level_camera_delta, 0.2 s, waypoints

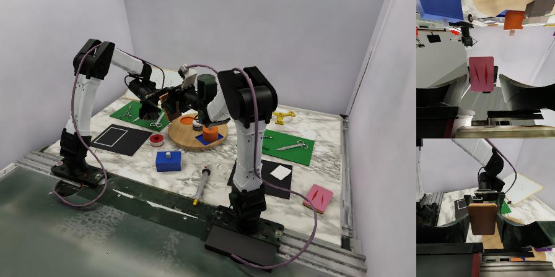R -137 468 874, -77 1 63, 63 1 77, 66. L -160 507 897, 72 34 -60, 64 -1 77, 87. Camera 673, 0 59 80, 100 0 0

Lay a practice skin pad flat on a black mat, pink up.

R499501500500500500459 L505504498500501502501
